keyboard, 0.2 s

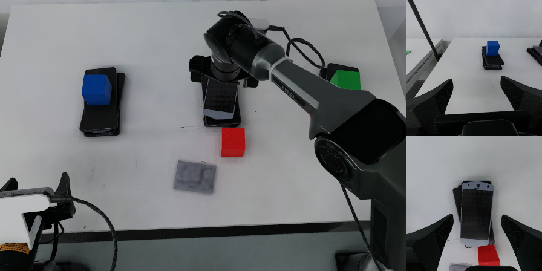R 49 653 415, 2 97 25, 99 1 -10, 93. L -295 620 172, -8 41 91, 99 -3 10, 94. Camera 728, 1 92 40, 100 -1 0

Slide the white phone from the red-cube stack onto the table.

R> f9 w1 e2
